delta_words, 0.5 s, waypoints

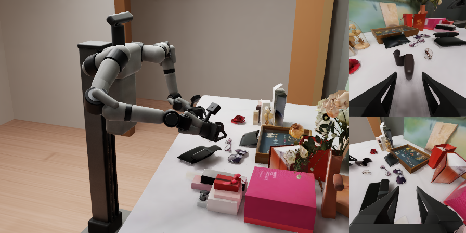R 187 637 1540, 72 43 54, 60 0 -80, 41. L 151 773 2053, 59 27 -76, -79 -1 -61, 57. Base. Camera 818, 0 34 94, 100 0 0

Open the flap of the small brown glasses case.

R right 0 tipaway 0 close 1 L left 14 up 81 away 20 tipaway 1 cw 1 open 1
